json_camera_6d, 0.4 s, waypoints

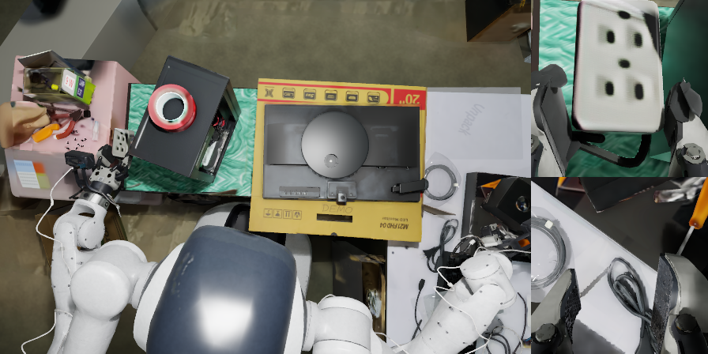R 629 154 936, 59 -32 74, 50 86 -3, 45. L -418 -73 996, 25 -86 44, 96 15 -25, 55. Camera 1182, -2 -6 -100
{"right": {"position": [0.629, 0.154, 0.936], "rotation": [0.628, -0.393, -0.672, 0.503, 0.863, -0.034], "gripper": 0.045}, "left": {"position": [-0.418, -0.073, 0.996], "rotation": [-0.150, -0.482, -0.863, 0.958, 0.146, -0.248], "gripper": 0.055}}

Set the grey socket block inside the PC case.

{"right": {"position": [0.537, 0.118, 0.921], "rotation": [0.355, -0.574, -0.738, 0.843, 0.538, -0.013], "gripper": 0.046}, "left": {"position": [-0.386, -0.133, 0.844], "rotation": [-0.113, -0.414, -0.903, 0.835, 0.453, -0.312], "gripper": 0.013}}
